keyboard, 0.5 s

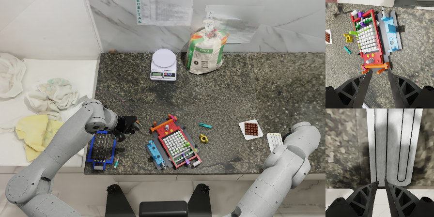R 603 1198 342, 0 99 -15, 100 0 3, 16. L -101 1024 434, 53 83 14, -81 55 -21, 31. Camera 1236, 2 88 47, 100 -2 0

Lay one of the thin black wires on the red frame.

R> r20 s1 x4
